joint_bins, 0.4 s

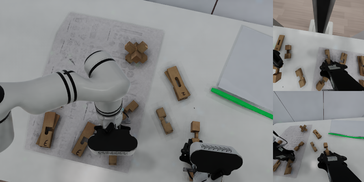R joints 11 101 -149 -110 -10 61 72, 321 -125 61, 60 17 -79, 15 -98 -10, 19. L joints -69 -110 -39 -43 -80 74 304, 286 80 22, -20 -5 -98, -23 97 -1, 19. Camera 157 -17 949, 28 7 -96, 26 -97 0

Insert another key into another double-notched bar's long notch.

161 122 180 97 223 182 135 0 159 180 126 8 148 119 75 0
